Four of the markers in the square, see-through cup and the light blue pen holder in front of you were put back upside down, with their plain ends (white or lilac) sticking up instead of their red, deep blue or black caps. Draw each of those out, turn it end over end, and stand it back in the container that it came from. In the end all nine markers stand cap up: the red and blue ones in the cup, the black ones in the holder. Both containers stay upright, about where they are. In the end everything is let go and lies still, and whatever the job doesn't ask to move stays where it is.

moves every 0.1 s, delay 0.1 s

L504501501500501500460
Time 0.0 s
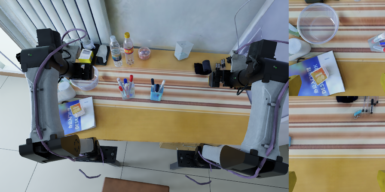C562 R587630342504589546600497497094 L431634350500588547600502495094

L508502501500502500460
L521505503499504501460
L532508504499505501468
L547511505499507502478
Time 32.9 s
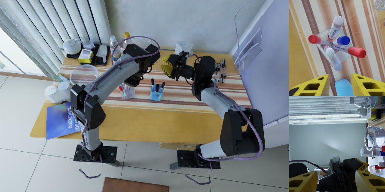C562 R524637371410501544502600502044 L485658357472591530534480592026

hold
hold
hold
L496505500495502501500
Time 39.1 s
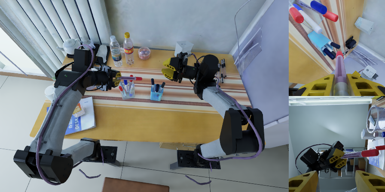C562 R524636364403501525502600503044 L477643349565559547515429568014

L526474510524517463500
L521471507523515468500
L517471504521514473500
L512471502518511481500
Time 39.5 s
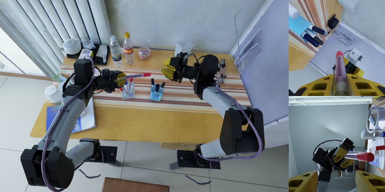C562 R524636364403501525502600503044 L483642351585528545495419559014

L508473500516509487500
L505479500513507492500
L503486499510506495500
L501492499508505497500
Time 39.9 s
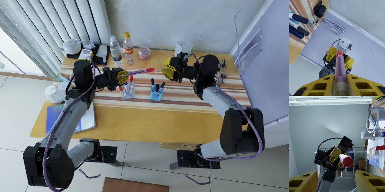C562 R524636364403501525502600503044 L485637352588518544491416553014

L501495499506504498500
L501497499506503498500
L501498499505503498500
L501498499505503498500
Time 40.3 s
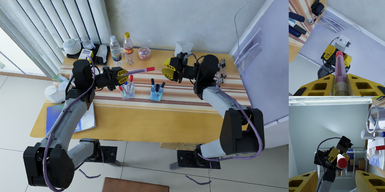C562 R524636364403501525502600503044 L485637352588517544490416553014

L501497499505503499500
L501497499506503499500
L500497499506503499500
L501498499506504499500
L501498499506504499500
L501498499506503499500
L500498499506503499500
L500498499506503499500
L500498499505503499500
L500498499506503499500
L500498499505503499500
L500498499505503499500
L500498499505503499500
L500498499506503499500
L500498499506503499500
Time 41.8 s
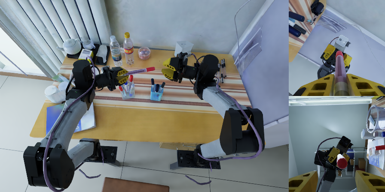C562 R524636364403501525502600503044 L485637351588517543490416553014

L501498499505503499500
L501497500505503499500
L501498500504503500500
L501498500504502500500
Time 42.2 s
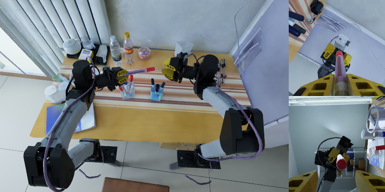C562 R524636364403501525502600503044 L485637351589516543490415552014

L500498500504502500500
L500498500504502500500
R495500501 L500498500504502500500
R490500502 L500498500504502500500
R483501502501499501500 L500498500504502500500
R477503502500498501500 L501498501504502500500
R471507502499498501500 L501499501503502500500
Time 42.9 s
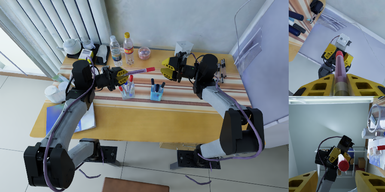C562 R520635363403500522501600504044 L485636351589515542491414551014

R469509502499498501500
R475507500500499501500
R483505498500499501500
R491503500500500500495
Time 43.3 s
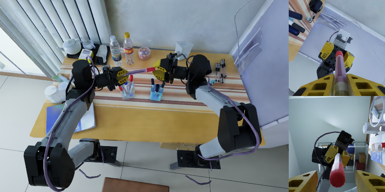C562 R512636362402500517500600503043 L485636351590515542491414550014

R493503502500501500495
R495504502500501500492
R495504503500501500492
R496504503500502500493
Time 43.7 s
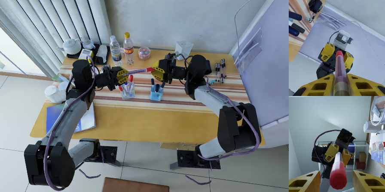C562 R511636361401500517500600503032 L485636351590514541491413549014

R496504503
R496504503
R497504503
R497504503
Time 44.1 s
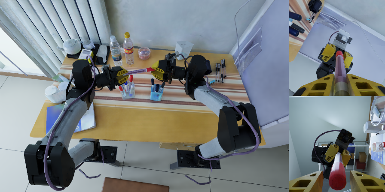C562 R511636361402500517500600503031 L485636351590514541491413549014

R497504503
R498504502
R498504502
R498504502
R498504502
R498504502
R498504502
R498504502
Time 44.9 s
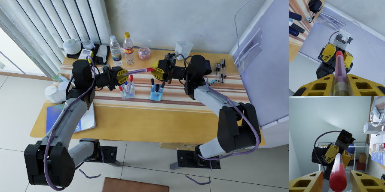C562 R510636362402500518500600503031 L485636351590515541491413549014

R499504502
R499503501
hold
hold
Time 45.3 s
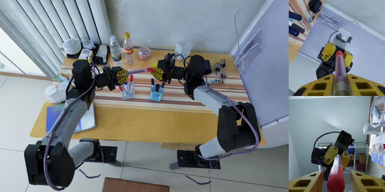C562 R510637362402500519500600503031 L485636351590515541491413549014

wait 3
R500502500
R500502500
R500502500
hold
hold
R500501500500500500495
R500501500500500500495
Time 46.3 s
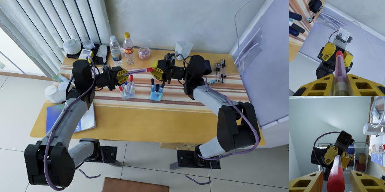C562 R510637362402500519500600503029 L485636351590515541491413549014

R500501500500500500492
R500501499500500500492
R500501499499500500492
R500502499499500500492
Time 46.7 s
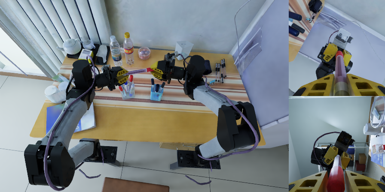C562 R510637362402500519500600504016 L485636351590515541491413549014

R501502499499500500492
R501502499499500500494
R500501499499500500495
R500501499499500500495
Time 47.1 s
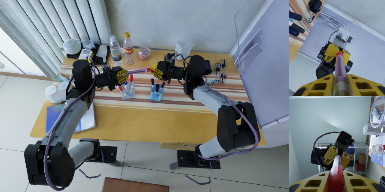C562 R510637362402500519500600504013 L485636351590515541491413549014

R501501499499500500495
R501501499499500500506 L500500500500500500530
L499500500500500500530
R503501501 L497500499500500500518
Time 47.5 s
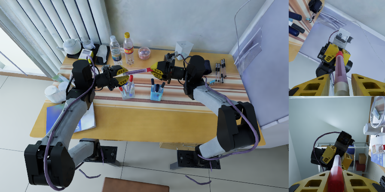C562 R510637362402500519500600504013 L485636351590515541491413549043

R505501502 L495500499
R506501503500500499500 L483501496500499500500
R507501502501500498500 L473501493500498501500
R503500501506499495500 L459500491500495501500
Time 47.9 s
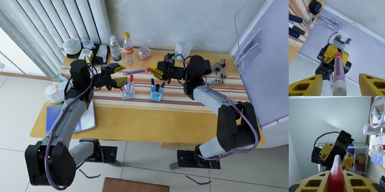C562 R510638363402500519501600505013 L478637353587515546489414550043

R500499500510497492500 L453498488501494501500
R495494499517496488500 L448496488501491502500
R492491498522495485500 L447495489500490502500
R490492495525495482500 L447492491501489503500
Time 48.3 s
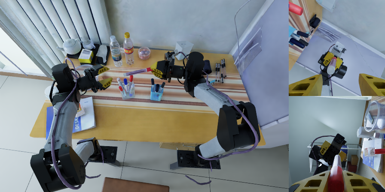C562 R510637365402507519511598517013 L460638353580517558483415549043

R488495491526494480500 L448491491502488503500
R488498490527494477500 L456494492501490502500
R490499490528493475500 L463497492500492501500
R490501491528492473500 L479495494500497500500
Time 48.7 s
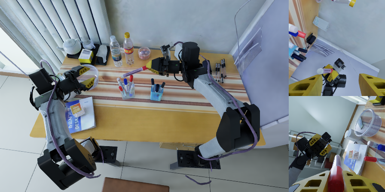C562 R504632364404522518528585545013 L442638352568519571477414545043

R491507492528491471500 L490493494501499500500
R492512492526491469500 L500493495
R493514491525490469500 L502492496
R494511491525489469500 L503491497502503500500
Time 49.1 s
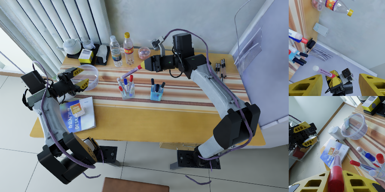C562 R498629363412542519543557571013 L438638351566521572476414546043

R495508492526489469500 L503490498502502500500
R496507493526488469500 L503490498502502500500
R497507494526487469500 L503491498502502499500
R498506495525486469500 L503491498502502499500
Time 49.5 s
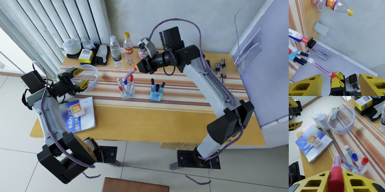C562 R491627361424560524544520588013 L438638351566521572477414546043

R499506495524486468500 L503490498502502499500
R501506494521487471500 L502491498502502499500
R503506494518488473500 L502491498
R507506495512492480500 L502490499
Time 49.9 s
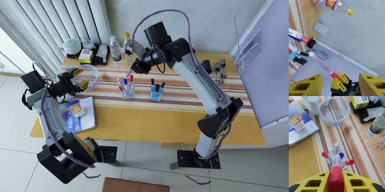C562 R486627360440573532529484594013 L438638351566521572477414546043

R509505497507495485500 L502490499
R510504497502498491500 L502490499
R507502497500499495500 L502490499
R505500496499499497500 L502490499502502500500
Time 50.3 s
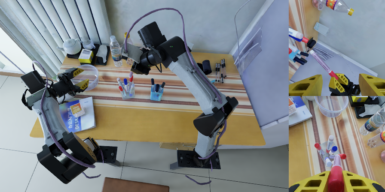C562 R487629360446577534525476594013 L438638351566521572477414546043

R503500495 L502490499502502500500
R502499495 L502490499
R502499495 L502491499
R502499495 L502491499
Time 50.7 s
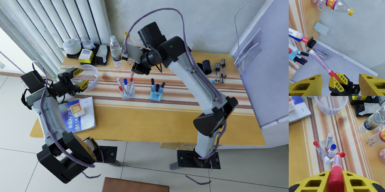C562 R487629360447577534524475594013 L438638351566521572477414546043

R501499495 L502492499
R501498495 L502494499
R501499495 L502494499
R501498495 L502494499
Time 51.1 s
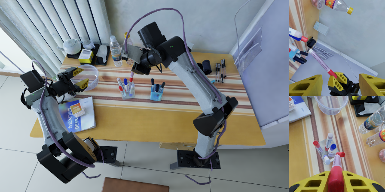C562 R487629360447577534524475594013 L439637351567520572477414545043

R501499495 L501495500
R501499495 L501495500
R501498495 L501496500
R501499495 L501496500
R501498495 L501496499
R501499495 L502496499
R501499495 L501496500
R501499495 L501496500
R501498495 L501496500
R501498495 L501496500
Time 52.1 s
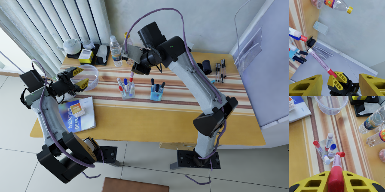C562 R487629360447578534524475594013 L439637351567520571477414545043

R501498496 L501496500
R501499496 L501496500
R500500496 L501496500
R500500496 L501497500
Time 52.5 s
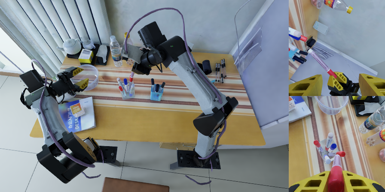C562 R488628359447578534524475594013 L439636351567520571478414545043

R500500496 L501498500
R500500496
R500500496
R500502494496502500500
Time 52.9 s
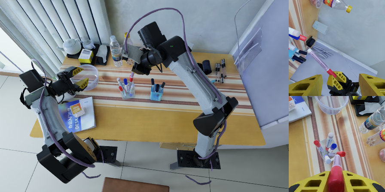C562 R488629359447578534524475594013 L439636351567520571478414545043

R499503493494503500500
R491504491494503499500
R485505490495503498500
R480509489496503497500
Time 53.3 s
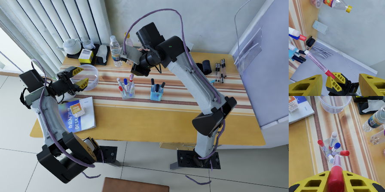C562 R485629357448579531524479595013 L439636351567519571477414545043

R480513490496503496500
R487516497496502495500
R492518503496502495500
R496520509497502496500
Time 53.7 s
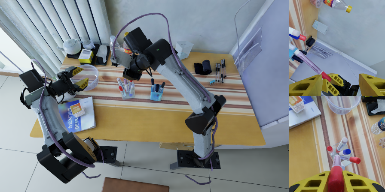C562 R478634354451583527522482596013 L439636351567519571477414545043

R497522512497502497500
R498523513497502497500
R498526514497502497500
R497526513497502497500
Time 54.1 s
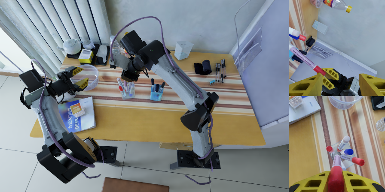C562 R476642357454586524522485596013 L439636351567519571477414545043

R497525512498501498500
R498525511498501498500
R499525510
R499522510
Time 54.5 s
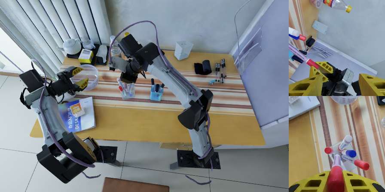C562 R475649358456587521521487597013 L439636351567519571477414545043

R500518509
R500513509
R501511509503501502500
R501516508502501502500
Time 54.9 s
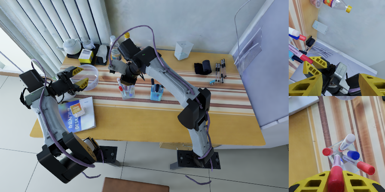C562 R474656359458588520521488597013 L439636351567519571477414545043

R502518508502501502500
R502513508503501503500
R501512509504501504500
R502509508503501503500
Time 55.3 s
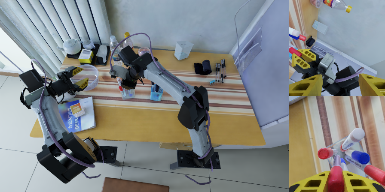C562 R474667359460590518521490597013 L439636351567519571477414545043

R502505507503501503500
R502496506503501503500
R504495504503501503500
R505495504503500501500
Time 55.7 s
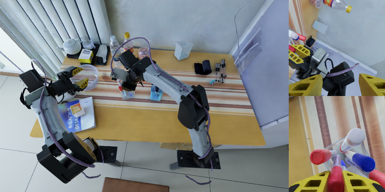C562 R474670360459589519522489597013 L439636351567519571477414545043

R505496503503500499500
R504493504503500500519
R504493504503500500519
R505492504503501501512
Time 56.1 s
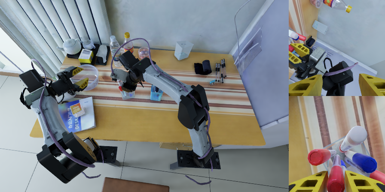C562 R474671360460590519521489597031 L439636351567519571477414545043

R504492504
R504492504
R505493503
R506489501500501501500
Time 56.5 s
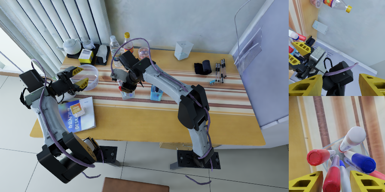C562 R474671360460590520521488597031 L439636351567519571477414545043

R508486498498502501500
R507478495498502500500
R505469492497502501500
R508452495499503503500
R513443497499505505500
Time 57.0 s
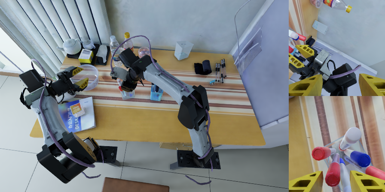C562 R474662360459589521522488597031 L439636351567519571477414545043

R521453499496509506500
R527465500493513508500
R535479501491517507500
R537484501491518508500
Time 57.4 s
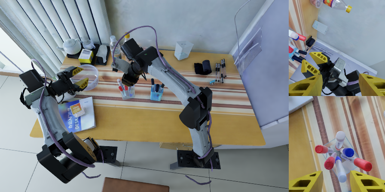C562 R482654362458588522534494594031 L439636351567519571477414545043

R528489498493513506500
R517492498496508504500
R507491499499504504500
R504492498500502503500
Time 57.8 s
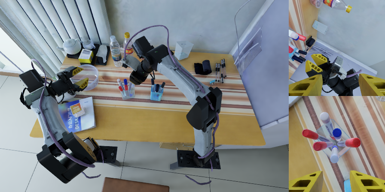C562 R488655363459589521543498590031 L439636351567519571477414545043

R503491497500502503500
R503489497500501504500
R503489497500501504500
R503489497501501504500
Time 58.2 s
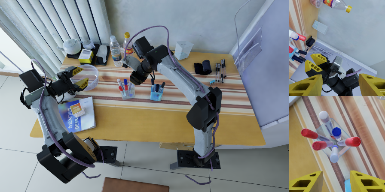C562 R488655363459589521543499590031 L439636351567519571477414545043

R503489497501501503500
R503489497501501503500
R503487498501501504500
R503487498501501504500
R503487498501501504500
R503487498501501504500
R503487498501501504500
R502488497501501503500
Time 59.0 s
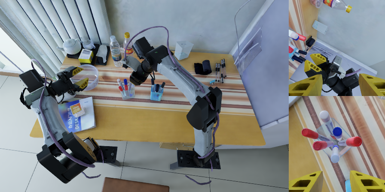C562 R488655363458588521543499590031 L439636351567519571477414545043

R501490498
R500496499
hold
hold
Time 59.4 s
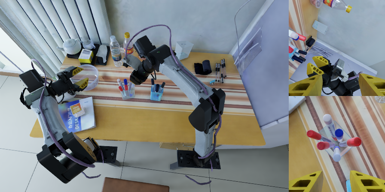C562 R488652362456587522544499590031 L439636351567519571477414545043

hold
R497503502501501500500
R494505503502503500500
R493514504502505501500
R492521505502508501500
R492530504501507500500
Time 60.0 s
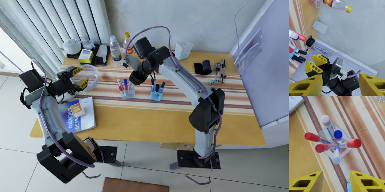C562 R487658362457587522548501588031 L439636351567519571477414545043

R491534506501506500500
R492533507501504500500
R492532508502502499500
R492529507
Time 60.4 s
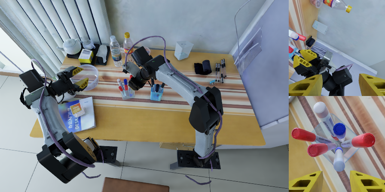C562 R486667362457588522551503586031 L439636351567519571477414545043

R492531506
R496524504501501499500
R498515503501501500500
R499510503501501500495
